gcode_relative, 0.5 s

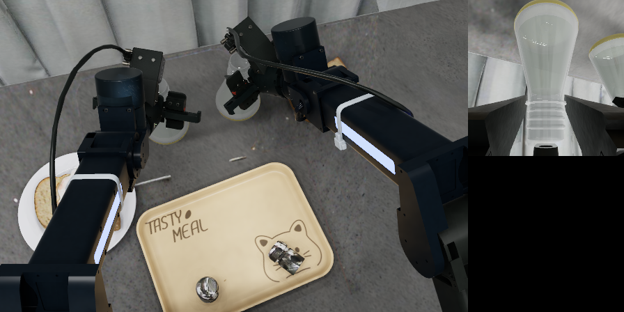R 644 -125 117, 68 37 -64, -47 88 1, 43. L 644 18 111, 69 -35 -64, 47 88 1, 43. Camera 186 25 839, 39 -12 -91, -29 -96 0

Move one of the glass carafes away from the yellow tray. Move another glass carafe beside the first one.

T1 G91 G1 X-0.4 Y0.2 Z0.1 A0.0 B0.0 C0.0 S0.0
T2 G91 G1 X0.0 Y0.0 Z0.0 A0.0 B0.0 C0.0 S0.0
